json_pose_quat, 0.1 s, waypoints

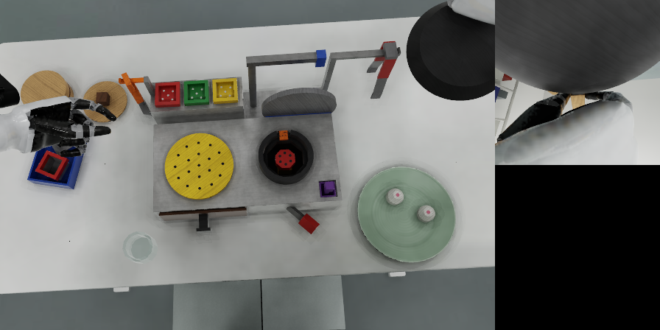R 611 -370 256, 66 -31 -68, 36 93 -8, 18, tips -1 128 192, -1 167 211, -15 120 159, -37 126 154, -58 132 150. L 432 215 226, -7 -99 -15, 76 4 -65, 35, tips 5 102 200, 7 170 213, 18 115 159, 40 119 155, 62 123 151. Camera 150 -4 866, 30 1 -95, -5 -100 -3
{"right": {"position": [0.611, -0.370, 0.256], "rotation": [0.383, 0.154, 0.904, -0.108], "gripper": 0.018, "thumb": [-0.001, 0.128, 0.192], "index": [-0.001, 0.167, 0.211], "middle": [-0.015, 0.120, 0.159], "ring": [-0.037, 0.126, 0.154], "little": [-0.058, 0.132, 0.150]}, "left": {"position": [0.432, 0.215, 0.226], "rotation": [0.247, 0.339, 0.678, -0.604], "gripper": 0.035, "thumb": [0.005, 0.102, 0.200], "index": [0.007, 0.170, 0.213], "middle": [0.018, 0.115, 0.159], "ring": [0.040, 0.119, 0.155], "little": [0.062, 0.123, 0.151]}}

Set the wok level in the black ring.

{"right": {"position": [0.614, -0.304, 0.277], "rotation": [0.403, 0.113, 0.907, -0.053], "gripper": 0.000}, "left": {"position": [0.430, 0.196, 0.220], "rotation": [0.261, 0.202, 0.646, -0.688], "gripper": 0.034, "index": [0.007, 0.169, 0.213]}}
